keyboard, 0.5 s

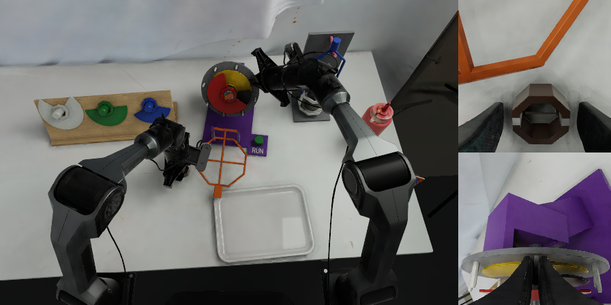R 67 687 531, -52 70 48, 51 71 -48, 5. L -147 850 336, -1 100 -1, -25 -1 -97, 57. Camera 871, -1 91 42, 100 1 0

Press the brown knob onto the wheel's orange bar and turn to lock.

R> x5 L> a1 r11 w1 j1 x29
